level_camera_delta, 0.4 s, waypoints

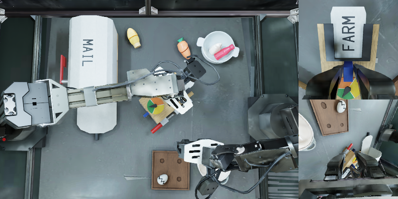R 103 706 -63, -53 85 4, -85 -53 3, 28. L 68 735 97, 9 100 3, 64 -4 -77, 16. Camera 851, 1 99 11, 100 -1 0

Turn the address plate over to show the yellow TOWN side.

R500500500500500500501 L500481500500500500484
